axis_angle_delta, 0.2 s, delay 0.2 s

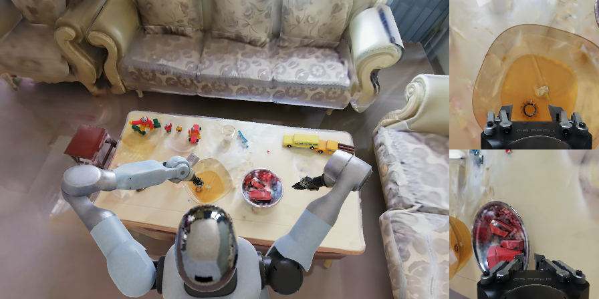R 418 -405 121, 17 58 -79, -22 -76 -61, 17. L 473 76 102, 23 -21 -95, -68 -74 0, 60. Camera -102 -27 1331, 53 -3 -85, -3 -100 1

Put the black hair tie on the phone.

right position: 0.0 0.0 0.0; gripper: 1.8
left position: 0.4 0.0 -2.8; rotation: 0.60 0.58 -0.55 2.0; gripper: 6.0
